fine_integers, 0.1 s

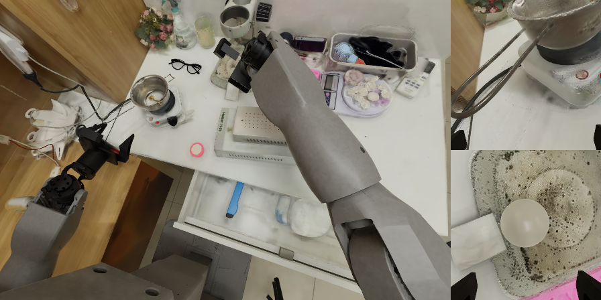R 734 -83 90, 40 35 -85, 90 -32 29, 71. L 452 249 92, 93 0 -36, -12 -95 -30, 90. Camera 323 -211 613, 27 20 -94, 27 -95 -13
73412,-8332,9016,-23710,-18036,-8609,7107,45241,24921,9243,-24115,4073,-16588,8952

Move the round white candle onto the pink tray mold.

73906,-7650,8085,-23604,-18162,-8721,7220,45241,24921,9243,-24115,4073,-16588,8928
